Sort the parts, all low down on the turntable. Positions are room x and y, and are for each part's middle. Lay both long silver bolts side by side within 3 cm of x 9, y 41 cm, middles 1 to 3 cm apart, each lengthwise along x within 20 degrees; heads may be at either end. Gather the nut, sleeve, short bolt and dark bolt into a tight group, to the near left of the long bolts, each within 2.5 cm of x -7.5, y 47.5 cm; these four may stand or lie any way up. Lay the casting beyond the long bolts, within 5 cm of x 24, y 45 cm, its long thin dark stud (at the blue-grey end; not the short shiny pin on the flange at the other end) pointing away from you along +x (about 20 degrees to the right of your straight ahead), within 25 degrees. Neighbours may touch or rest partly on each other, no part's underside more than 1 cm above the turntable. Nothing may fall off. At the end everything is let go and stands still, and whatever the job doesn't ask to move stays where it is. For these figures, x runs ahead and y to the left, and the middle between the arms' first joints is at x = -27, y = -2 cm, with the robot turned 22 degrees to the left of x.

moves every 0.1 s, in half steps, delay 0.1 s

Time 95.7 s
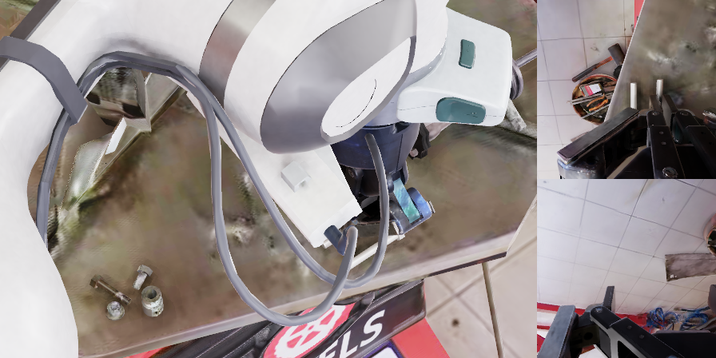C553 R651725264525587542414499552088e562686142 L517698390499600502441498581008e441659303

L507500500
L507498500
L507498500
L506498501
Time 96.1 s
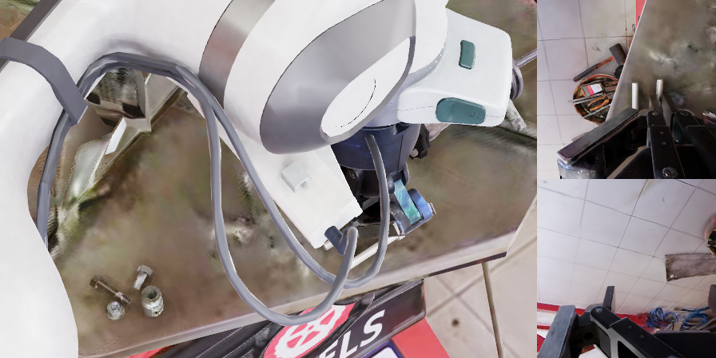C553 R651725264525587542414499552088e562686142 L517698389500600501441499581008e441659303

L505498504
L505498504
L505498504
L505498504497500499514
L505498504497500499507
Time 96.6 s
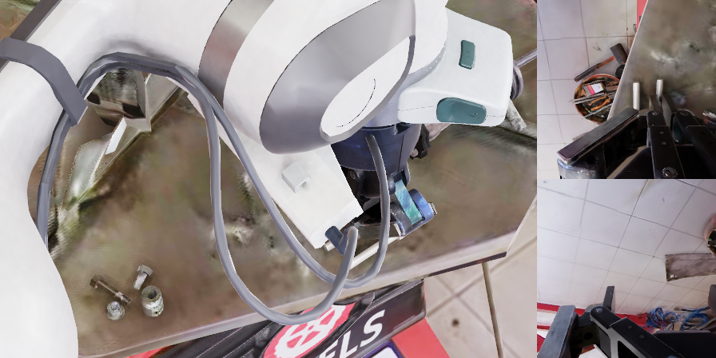C553 R651725264525587542414499552088e562686142 L517698389500600501441499581008e441659303

L503498505497500499507
L502500503
hold
hold
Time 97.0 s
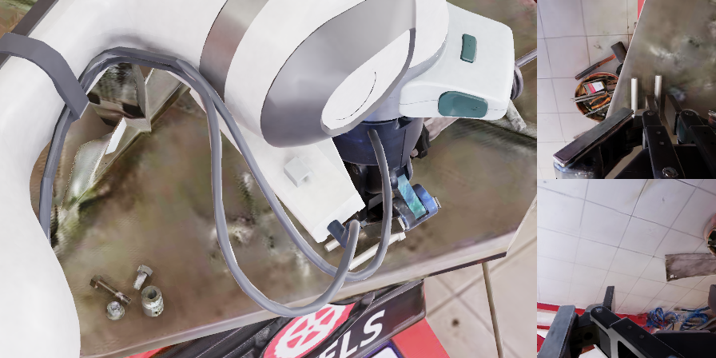C553 R651725264525587542414499552088e562686142 L518698390501600500441500581015e441659304

L497500495
L497498495
L498498497
hold
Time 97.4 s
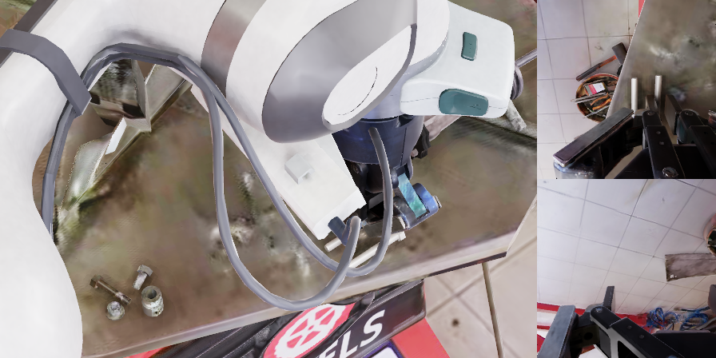C553 R651725264525587542414499552088e562686142 L518698390500600499441501581015e441659304

hold
L498482497
L495464496
L496432498
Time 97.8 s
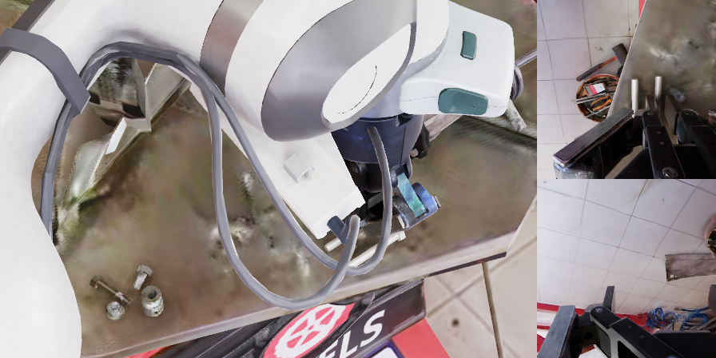C553 R651725264525587542414499552088e562686142 L518697389500600499441501581015e442659305

L500410500
L493394504
L486388511
L479402516504496502540
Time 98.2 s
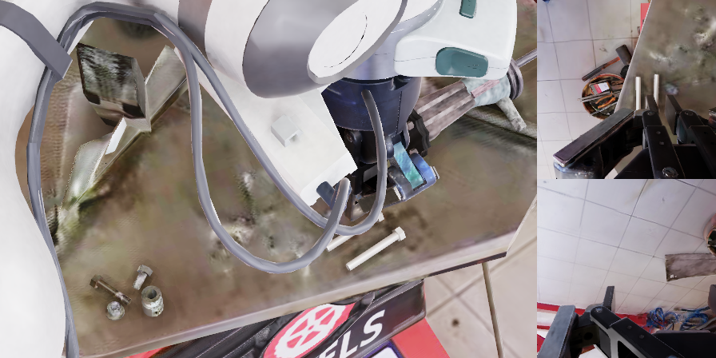C553 R651725264525587542414499552088e562686142 L516683387501600498442502581015e443660307

L473414522504496502540
L474436523505496504540
L476448522505496504531
L485470521505496504518
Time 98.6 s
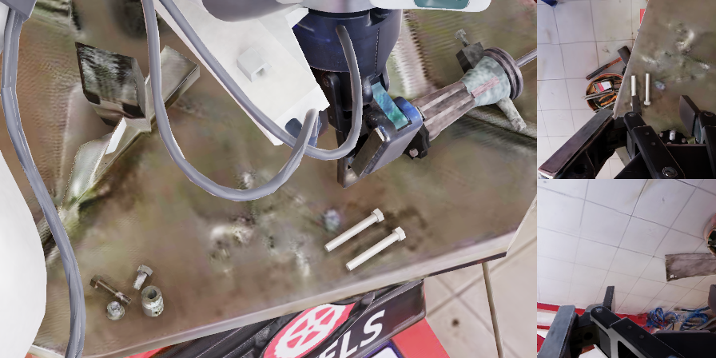C553 R651725264525587542414499552088e562686142 L512670387502600498442503582048e445661314

L493484519505496504506
L496494517506496506500
L496498517506496506500
L495500515506496506500
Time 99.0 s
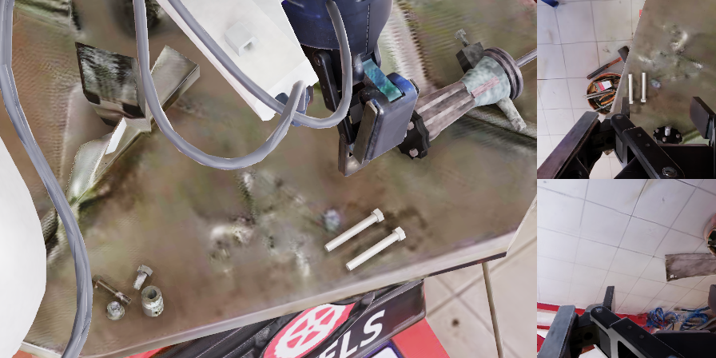C553 R651725264525587542414499552088e562686142 L511668387502600497442504582060e447662317

L494498513506496506500
L496498509505496504500
L499498506
hold
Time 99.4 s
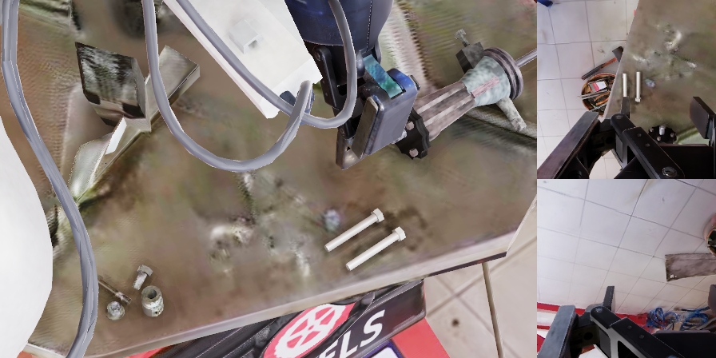C553 R651725264525587542414499552088e562686142 L511667389500600500441500581060e448663318

hold
hold
hold
hold
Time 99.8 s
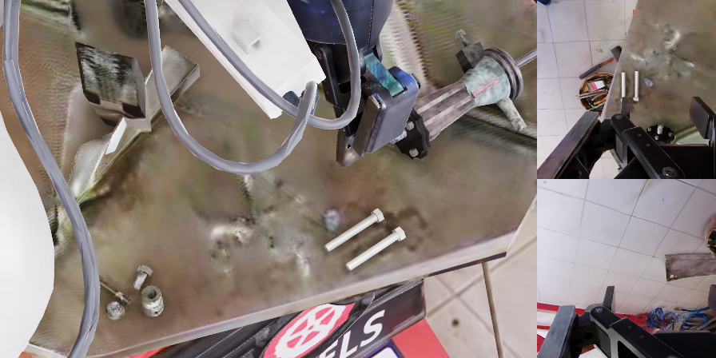C553 R651725264525587542414499552088e562686142 L511667389500600500441500581060e448663318

hold
hold
hold
hold
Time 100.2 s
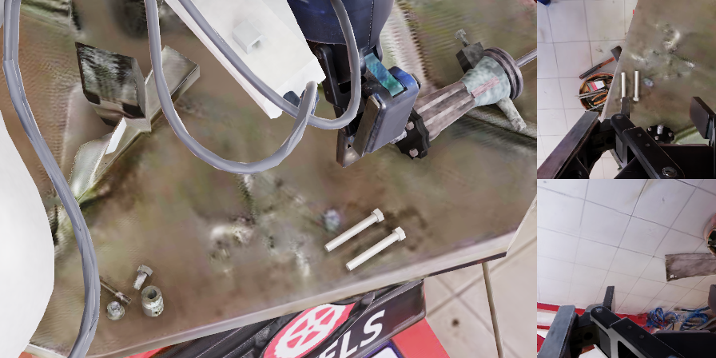C553 R651725264525587542414499552088e562686142 L511667389500600500441500581060e448663318

hold
hold
hold
hold
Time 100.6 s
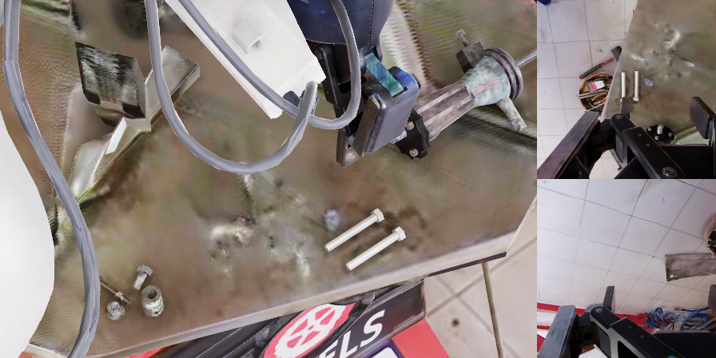C553 R651725264525587542414499552088e562686142 L511667389500600500441500581060e448663318

hold
hold
hold
hold
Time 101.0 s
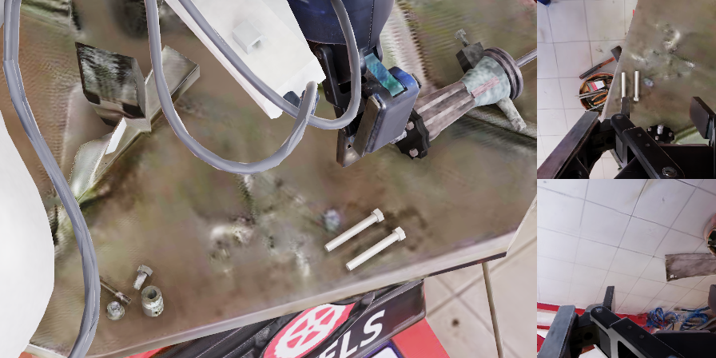C553 R651725264525587542414499552088e562686142 L511667389500600500441500581060e448663318

done
